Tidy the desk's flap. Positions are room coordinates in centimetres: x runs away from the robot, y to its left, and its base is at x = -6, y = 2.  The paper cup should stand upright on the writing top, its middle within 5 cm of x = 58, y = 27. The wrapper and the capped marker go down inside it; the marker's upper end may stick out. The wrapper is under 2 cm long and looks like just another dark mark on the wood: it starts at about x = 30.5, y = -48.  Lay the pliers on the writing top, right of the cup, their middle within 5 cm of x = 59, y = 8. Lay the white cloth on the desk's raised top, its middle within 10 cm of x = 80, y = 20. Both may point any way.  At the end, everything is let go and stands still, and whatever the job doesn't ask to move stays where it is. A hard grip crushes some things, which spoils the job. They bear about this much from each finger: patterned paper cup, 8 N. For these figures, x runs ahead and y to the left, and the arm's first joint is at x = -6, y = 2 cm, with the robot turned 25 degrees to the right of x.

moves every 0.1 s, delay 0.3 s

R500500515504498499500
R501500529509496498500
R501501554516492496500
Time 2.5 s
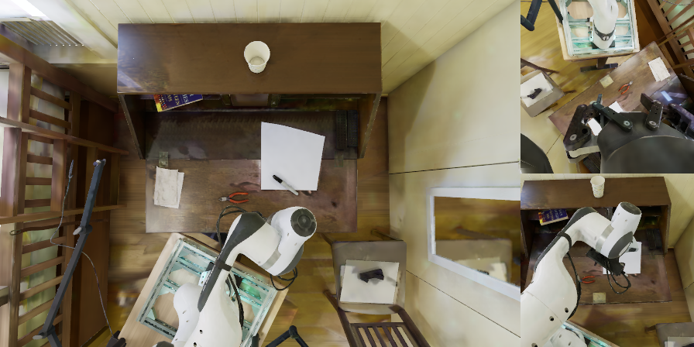C588 R498777215473595483419487557084e446704132

R501501571521489495500
R501501583525486494500
R501501587527485493500
R502501589528484493500
R502501588529484493500
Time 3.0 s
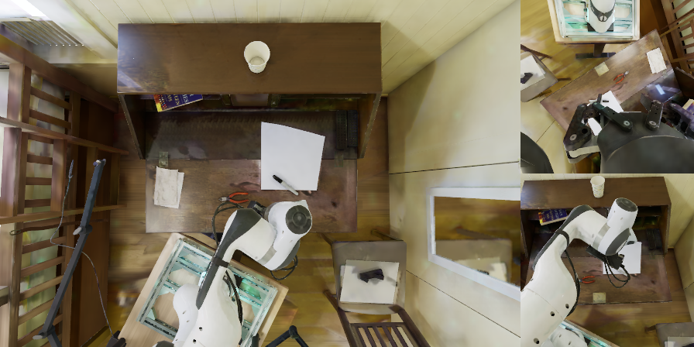C588 R499777230478598497415483549084e447704133

R502502588529484493500
R502502587529484493500
R502502587529484492500
R503502587530484492500
R504503587530484492500
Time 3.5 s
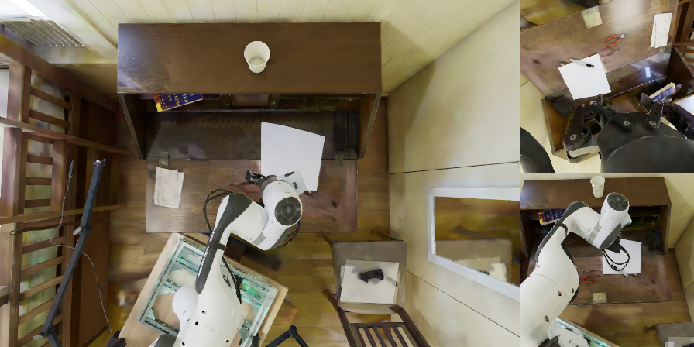C588 R499777263485595529406478525084e451704139

R506503588529484492500
R508502589528485491500
R509500592528485490500
R508500595526487490500
R507501596524488491500
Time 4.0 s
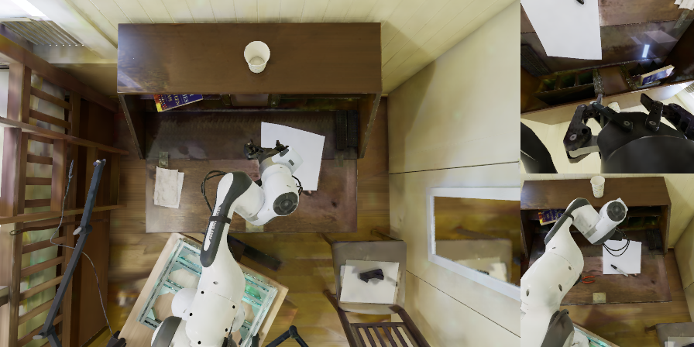C588 R498778298483576563402482495084e456705155

R505503591520490492500
R503504586516492493500
R500505580513494494500
R498504576510496495500
R497504570508498496500
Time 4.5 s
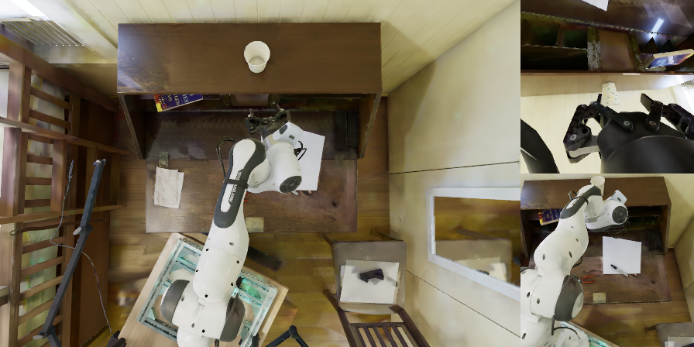C588 R498779327477558579403493477084e460711176

R497505565506499496500
R499503547505500497500
R502501532504500498500
R504499519503501499500
R505496511
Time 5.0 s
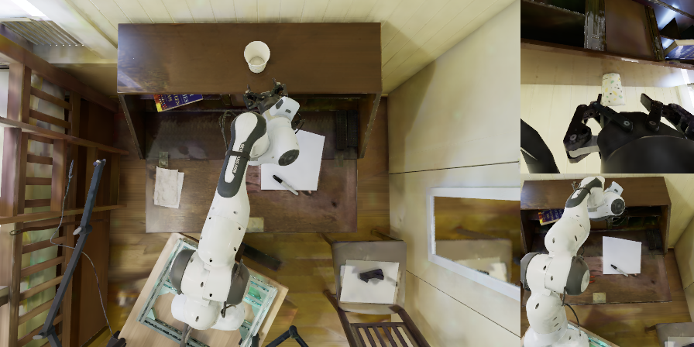C588 R495781347476553581404498473084e462720191

R504496508
R504497506
R503499505
R502500503
R501501502
